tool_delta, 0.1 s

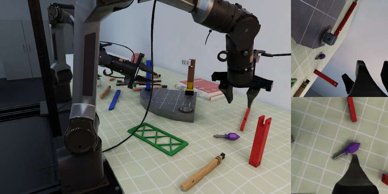R 265 194 506, 31 90 32, 73 -1 -68, 45. L 30 189 743, 94 32 -12, 34 -87 35, 23. Camera 337, 0 34 94, 100 0 0

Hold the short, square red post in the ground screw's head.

R491529481493508506501 L500500500500500500500
